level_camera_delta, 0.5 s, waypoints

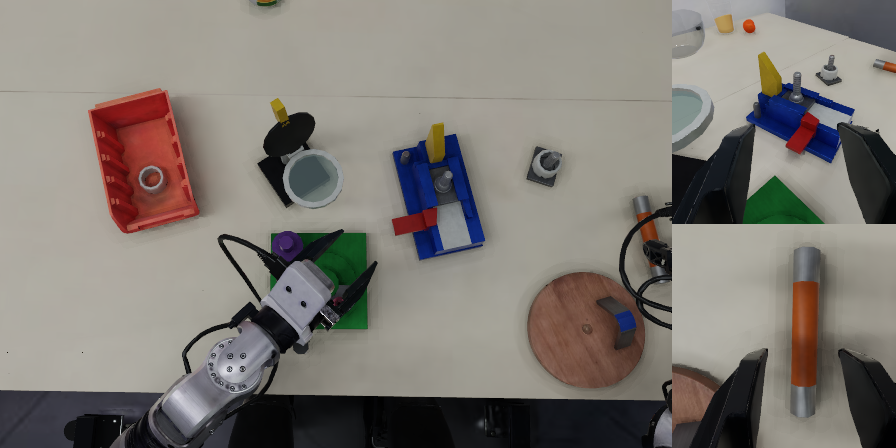R 408 804 150, -8 90 42, 99 3 14, 40. L 18 708 123, 69 20 69, 71 0 -70, 47. Camera 851, 0 98 21, 100 0 0

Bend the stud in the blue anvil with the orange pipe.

R503535513501500501501 L500500500500500500501
